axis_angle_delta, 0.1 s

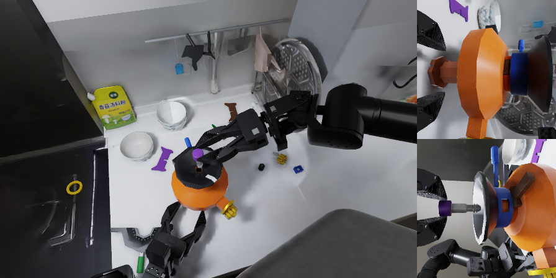R 428 25 278, -1 93 -36, -100 -1 1, 27. L 380 70 56, 78 -59 -21, -60 -80 0, 67. Camera 143 81 766, 54 -15 -83, -26 -97 0

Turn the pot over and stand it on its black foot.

right position: 0.0 0.0 0.0; gripper: 0.0
left position: 1.1 -1.1 -0.2; rotation: -0.40 -0.07 -0.91 0.5; gripper: 6.6
